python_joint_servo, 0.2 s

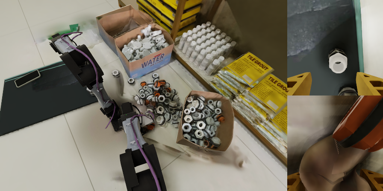R joints 79 107 64 -44 14 75, 101 87 20, 25 0 -97, 7 -100 2, 55. L joints 104 96 78 -62 5 28, -65 562 137, 5 20 -98, 97 -26 0, 47. Camera 33 -87 784, 22 41 -89, 89 -46 1
right.servo_j([1.384, 1.870, 1.116, -0.765, 0.246, 1.303])
right.gripper.move(0.055)
left.servo_j([1.809, 1.668, 1.361, -1.085, 0.092, 0.490])
left.gripper.move(0.047)

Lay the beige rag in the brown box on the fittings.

right.servo_j([1.405, 1.816, 1.221, -0.929, 0.246, 1.316])
right.gripper.move(0.051)
